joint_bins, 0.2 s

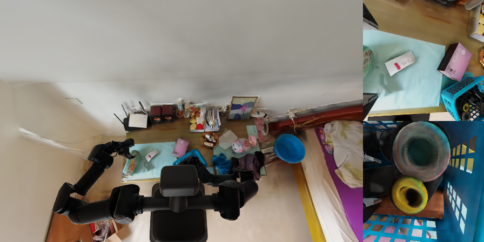R joints -19 -45 88 -123 63 51 60, 244 -105 64, 29 10 -95, 79 54 30, 52. L joints 28 70 12 -126 13 32 -65, 324 312 240, 8 -49 -87, -99 -17 0, 90. Camera 56 -3 1396, 39 -2 -92, -3 -100 1

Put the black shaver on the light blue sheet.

129 129 128 131 127 127 126 124 128 128 128 128 128 128 128 215
